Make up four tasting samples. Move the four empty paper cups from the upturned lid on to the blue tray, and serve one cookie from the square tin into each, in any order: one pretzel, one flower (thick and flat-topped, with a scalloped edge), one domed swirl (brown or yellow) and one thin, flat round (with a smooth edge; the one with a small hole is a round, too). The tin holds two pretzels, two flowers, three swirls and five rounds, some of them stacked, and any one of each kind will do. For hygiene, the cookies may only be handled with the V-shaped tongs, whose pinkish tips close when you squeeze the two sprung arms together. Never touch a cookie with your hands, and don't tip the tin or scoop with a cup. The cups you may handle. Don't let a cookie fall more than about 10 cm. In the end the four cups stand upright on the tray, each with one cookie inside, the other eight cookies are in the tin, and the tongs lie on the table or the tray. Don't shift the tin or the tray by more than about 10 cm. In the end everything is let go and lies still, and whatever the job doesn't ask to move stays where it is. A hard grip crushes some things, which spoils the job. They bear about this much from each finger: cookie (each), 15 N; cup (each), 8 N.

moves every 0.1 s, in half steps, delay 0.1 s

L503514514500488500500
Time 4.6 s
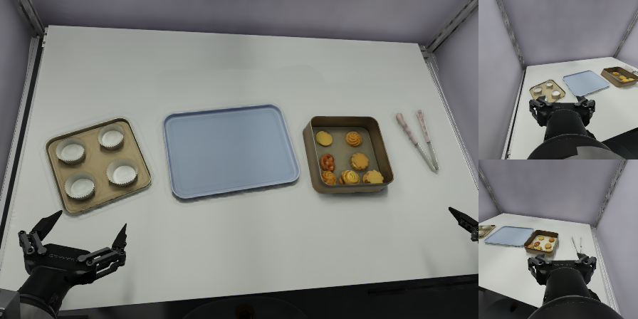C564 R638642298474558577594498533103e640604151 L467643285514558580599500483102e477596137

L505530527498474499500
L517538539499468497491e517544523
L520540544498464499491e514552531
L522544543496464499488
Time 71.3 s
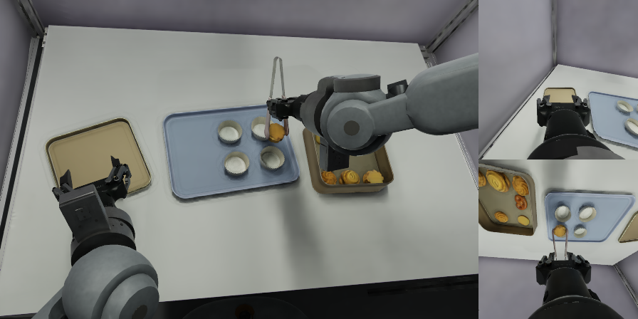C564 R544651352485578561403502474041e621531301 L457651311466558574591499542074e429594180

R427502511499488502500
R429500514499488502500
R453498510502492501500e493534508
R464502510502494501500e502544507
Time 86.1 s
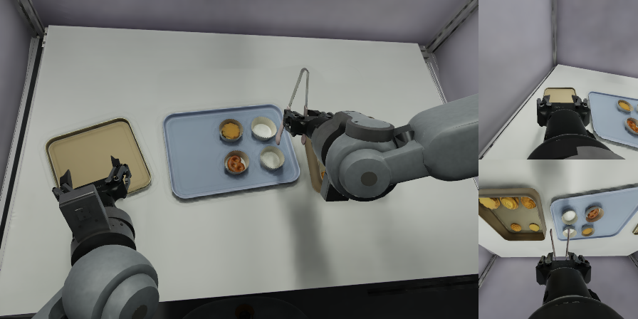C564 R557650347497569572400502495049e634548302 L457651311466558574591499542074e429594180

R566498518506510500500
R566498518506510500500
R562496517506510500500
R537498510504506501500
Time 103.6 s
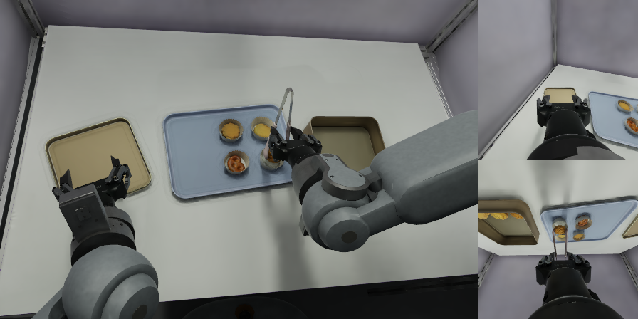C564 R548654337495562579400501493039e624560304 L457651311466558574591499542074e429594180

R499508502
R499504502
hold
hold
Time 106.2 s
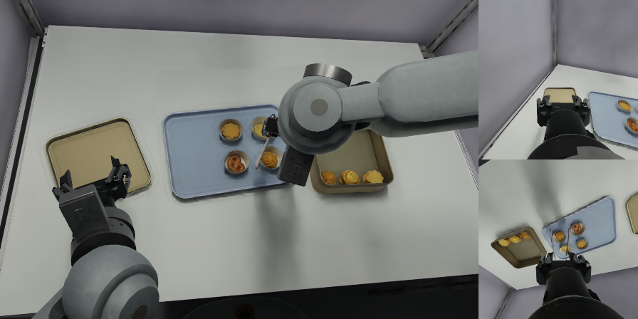C564 R548656331512592536404502529050e623552304 L457651311466558574591499542074e429594180

R500520461474528512500e504498500
R504522456474526512500e511490498
R507518464477526510500
R506522457475528514500
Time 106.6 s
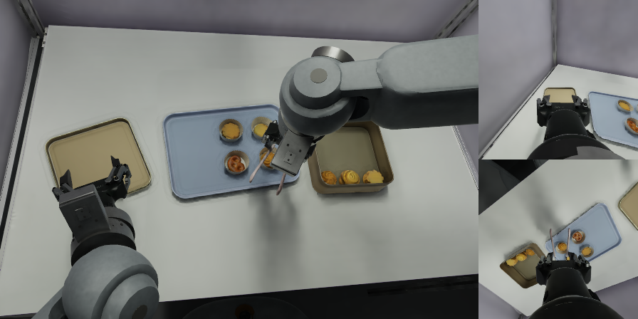C564 R549660322510598516411501546050e625553304 L457651311466558574591499542074e429594180

R502524454475528516500e532510495
R502524449475526516500e533502493
R506522455479526516500
R506526449478526517500
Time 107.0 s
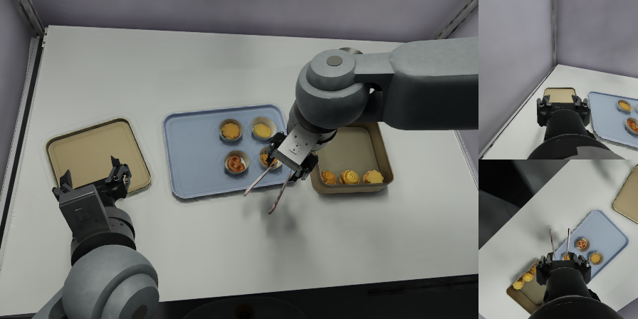C564 R549665313499600499422500563050e633557302 L457651311466558574591499542074e429594180

R502526439478526519500e551522483
R500524438480526520500e549512482
R505526442482524519500
R504518461487514512500
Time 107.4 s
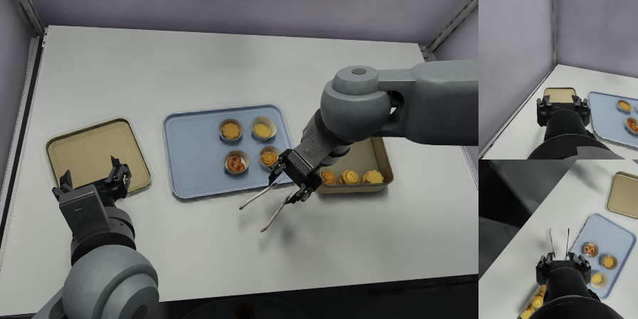C564 R549670302484598486435500576050e642561299 L457651311466558574591499542074e429594180

R502518467489512511500e518498492
R494518472491512512500e515490495
R507522475493510508500
R503522482494504504500
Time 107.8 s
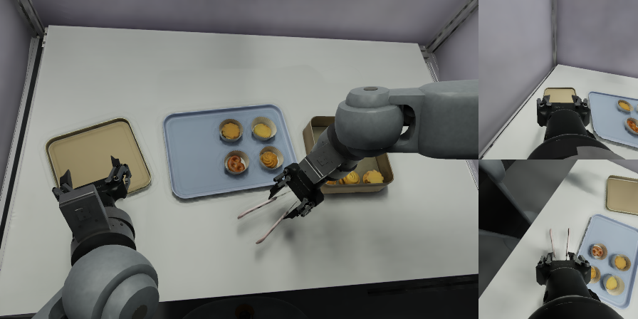C564 R549674297475595482442500581050e646563297 L457651311466558574591499542074e429594180

R499522487e486484508
R497520492e475470514
R503514499
R503508499
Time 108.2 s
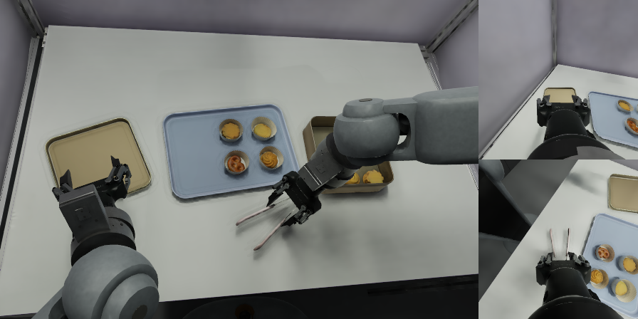C564 R549678295475595481442501581050e644561298 L457651311466558574591499542074e429594180

R499508497e482472508
R499510497e474466512
R504512501
R501512503
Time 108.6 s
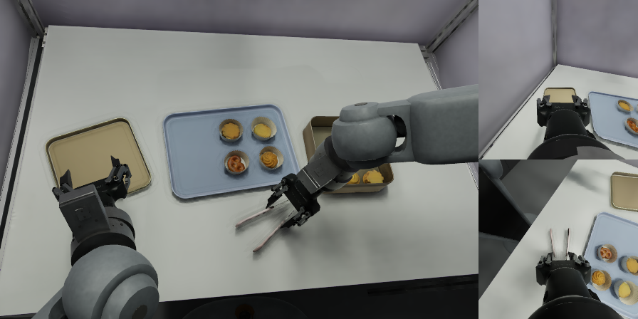C564 R549680295475595481442501581050e641557300 L457651311466558574591499542074e429594180

R498508499e480480507
R499504497e483476506
hold
hold
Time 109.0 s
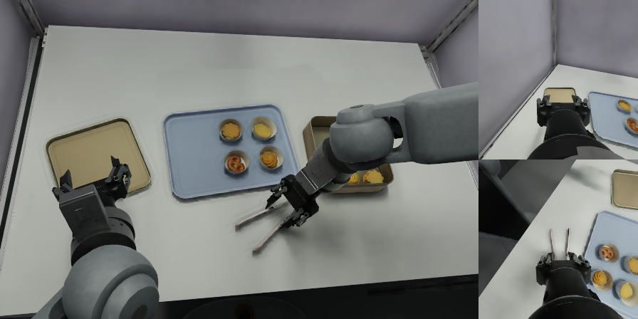C564 R549682295475595481442501581050e639555301 L457651311466558574591499542074e429594180

hold
R498498499499502502522
R500498500500502500522
R501498498500500500515
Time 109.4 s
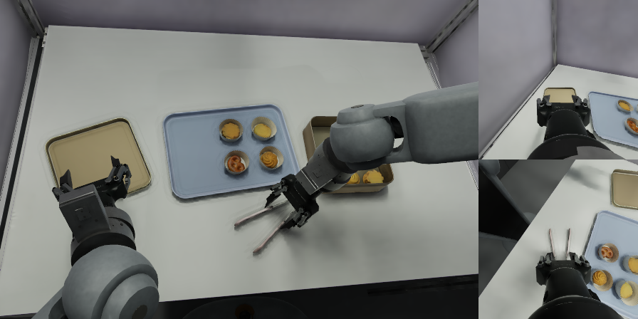C564 R549682295475595481442501582067e639555301 L457651311466558574591499542074e429594180

hold
hold
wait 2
R500478500
R499454502
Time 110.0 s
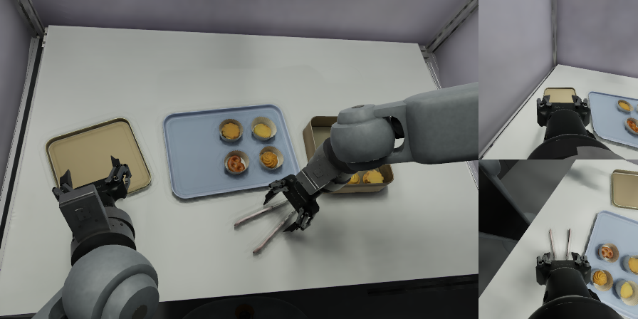C564 R549681295475595481442501582070e639554300 L457651311466558574591499542074e429594180

R499434504
R499426502e507438492
R499436502e505442493
R501450503
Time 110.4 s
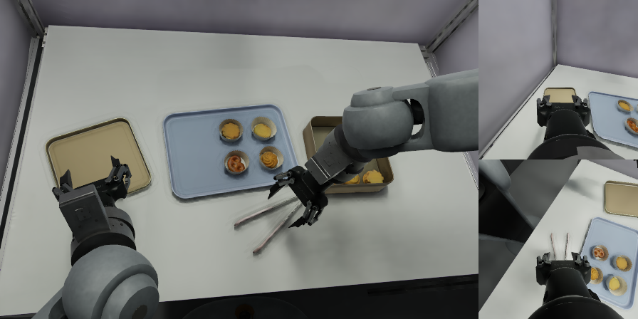C564 R548667295475595481442501582070e641546299 L457651311466558574591499542074e429594180

R501476498
R499490502
hold
hold
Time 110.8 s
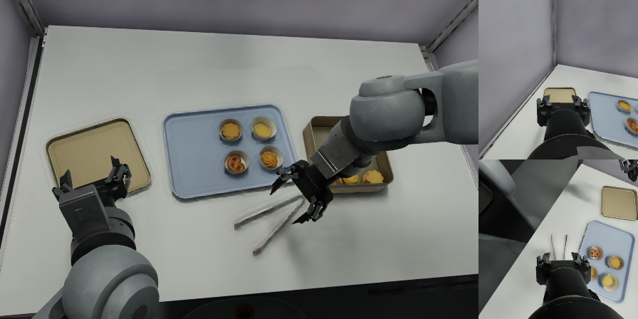C564 R548664295475595481442501581070e641542299 L457651311466558574591499542074e429594180

hold
hold
hold
hold
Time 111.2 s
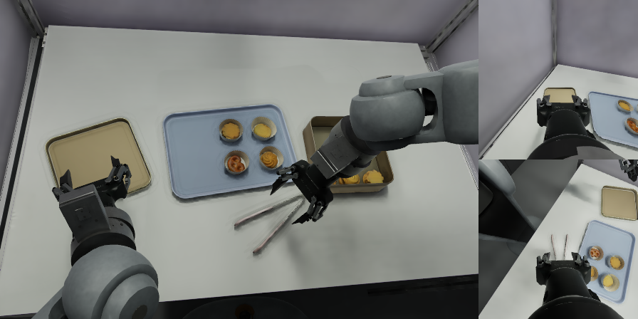C564 R548664295475595481442501581070e641542299 L457651311466558574591499542074e429594180

hold
hold
hold
hold
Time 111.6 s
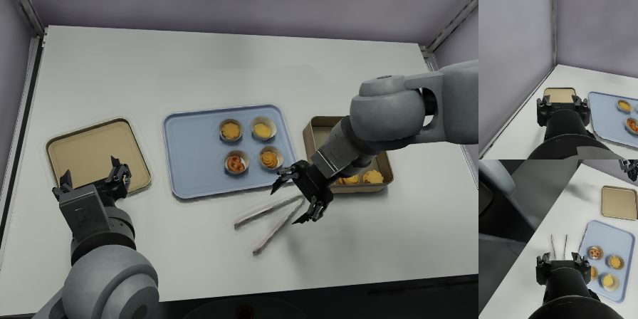C564 R548664295475595481442501582070e642542299 L457651311466558574591499542074e429594180

hold
hold
hold
hold
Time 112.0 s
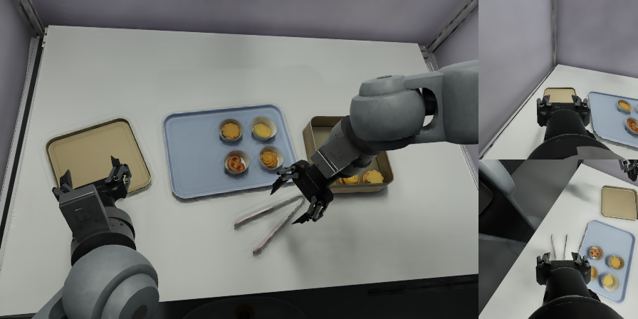C564 R548664295475595481442501582070e642542299 L457651311466558574591499542074e429594180

done
